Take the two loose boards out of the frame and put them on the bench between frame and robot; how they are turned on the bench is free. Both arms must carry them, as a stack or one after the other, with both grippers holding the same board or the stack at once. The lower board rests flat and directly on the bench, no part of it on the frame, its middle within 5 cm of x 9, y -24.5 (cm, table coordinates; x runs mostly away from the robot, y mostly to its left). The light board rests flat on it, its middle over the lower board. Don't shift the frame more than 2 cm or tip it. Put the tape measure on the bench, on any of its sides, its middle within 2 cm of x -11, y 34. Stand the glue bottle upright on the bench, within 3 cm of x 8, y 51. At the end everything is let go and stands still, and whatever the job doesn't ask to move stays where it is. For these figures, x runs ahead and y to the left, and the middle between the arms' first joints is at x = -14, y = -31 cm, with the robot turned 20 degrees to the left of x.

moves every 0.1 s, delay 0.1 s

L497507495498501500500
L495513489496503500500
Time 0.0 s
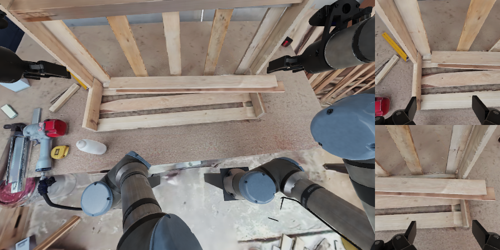C570 R582588334496587549600501506088 L400586320495587550600501507087

L489529477491506501500
L484542466487508501500
L479556454483511502500
L475567445479513502500
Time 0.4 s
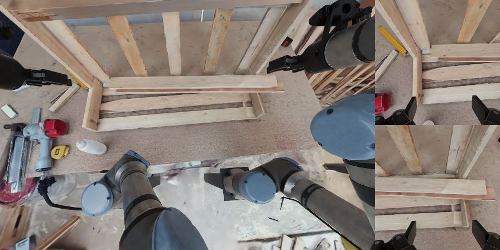C570 R582588334496587549600501506088 L398594314497590543600502502087

L472574439477515502500
L471578436476516502500
L470580435475516502500
L470580434475516502500
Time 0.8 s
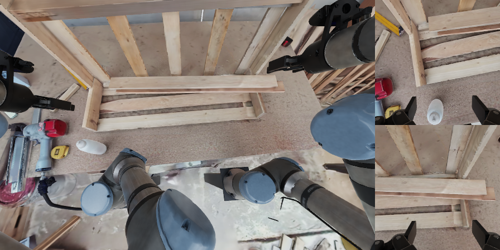C570 R582588334496587549600501506088 L391612300500597525599503489087

L473573440477515502500
L475565446480513502500
L481550458484510501500
L486537469488508501500
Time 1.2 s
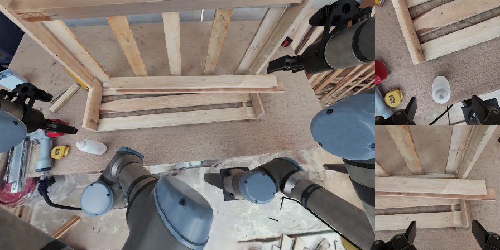C570 R582588334496587549600501506088 L385629286500600507597502477087

L491524480492505500500
L494514488496503500500
L497508494
L498504497
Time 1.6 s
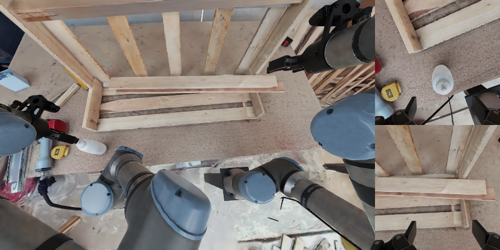C570 R582588334496587549600501506088 L383635281500600500596500472087

L499502499
hold
hold
hold
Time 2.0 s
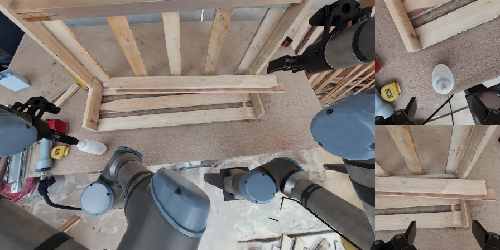C570 R582588334496587549600501506088 L383635281500600500596500472087

hold
L500503499500500500492
L501507499500500500492
L502516498500500500479
L502524497500500500479
L502532497500500500478
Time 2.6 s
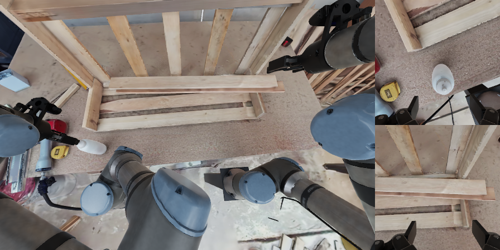C570 R582588334496587549600501506088 L383638280500600500596500472079

L502538497500500500481
L502539498500500500489
L502538499500500500493
L501528499
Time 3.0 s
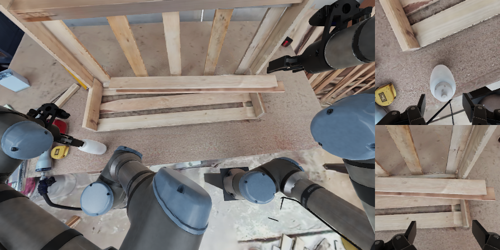C570 R582588334496587549600501506088 L383646280500600500596500472060

L501519500
L500511500
L500505500
L500502500500500500460
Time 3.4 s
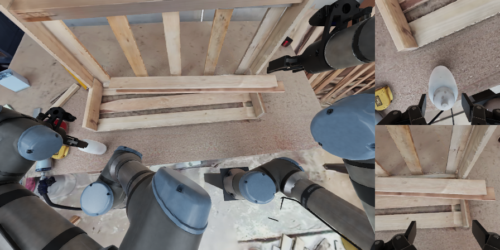C570 R582588334496587549600501506088 L383651280500600500596500472059

L500501500500500500460
L500500500500500500460
hold
L500500500500500500460
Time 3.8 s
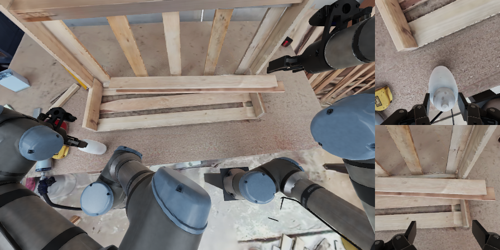C570 R582588334496587549600501506088 L383651280500600500596500472035

L500500500500500500464
L500500500500500500464
L499489501500501500464
L498479502
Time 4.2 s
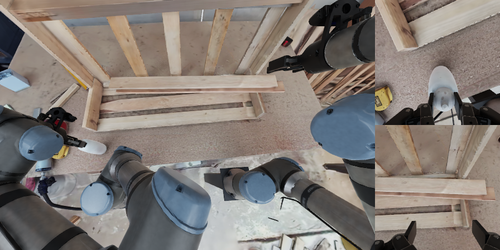C570 R582588334496587549600501506088 L383651280500600500596500472035

L495459505499503500490
L493443507500504500490
L486430514500507500490
L479422520500509500490
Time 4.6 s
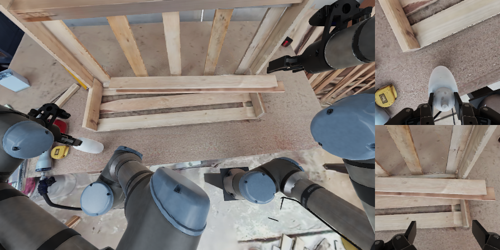C570 R582588334496587549600501506088 L382641281500600500595500470035

L466429533500513500490
L455439544500516500490
L443458555500518500490
L435473563500520500490
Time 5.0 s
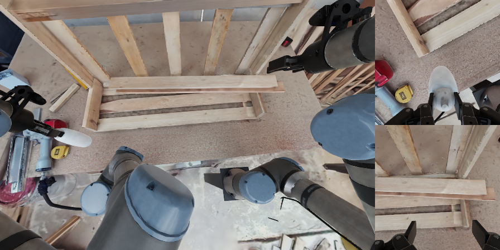C570 R582588334496587549600501506088 L373624288500600500592500460035

L428485569500521500490
L424493572500522500490
L422497574500522500490
L422499575500523500490
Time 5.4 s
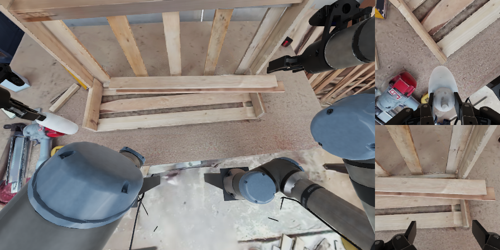C570 R582588334496587549600501506088 L355621304501600500583499444035

L421499576500523501490
L421500576500523501490
L424500574500522501490
L426501571500521500490
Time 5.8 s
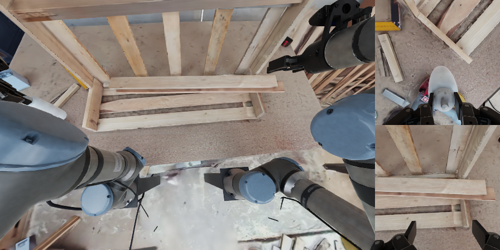C570 R582588334496587549600501506088 L336621322500600499571500430035

L434510564500520500490
L440519558500519500490
L455537544500516500490
L467552533501514500490
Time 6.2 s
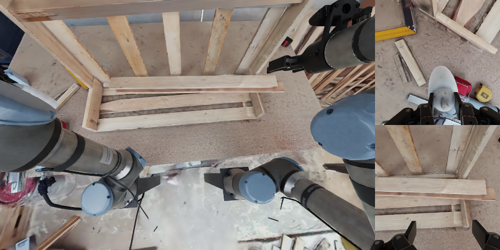C570 R582588334496587549600501506088 L320624336500600499559499419035

L480563521501512500490
L489570512501510500490
L496564507500507500490
L499556504500505500490
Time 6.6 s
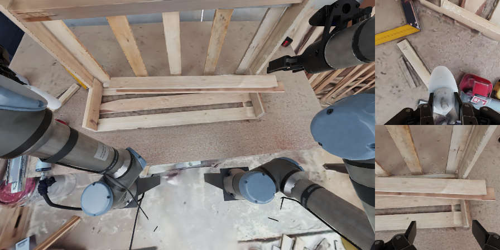C570 R582588334496587549600501506088 L315639341500600500551500414035

L500543502500503500490
L501533501
L501522501
L501513501
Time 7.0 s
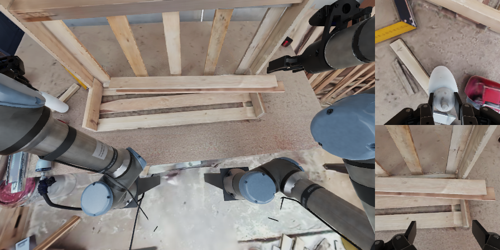C570 R582588334496587549600501506088 L314649341500600500549500413035

L501507501
L501503501
hold
hold
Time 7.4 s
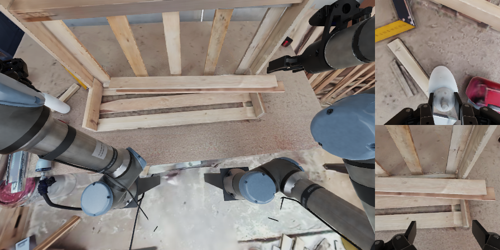C570 R582588334496587549600501506087 L314651341500600500549500413035

hold
hold
L500500500500500500529
L500500500500500500529
L500500500500500500529
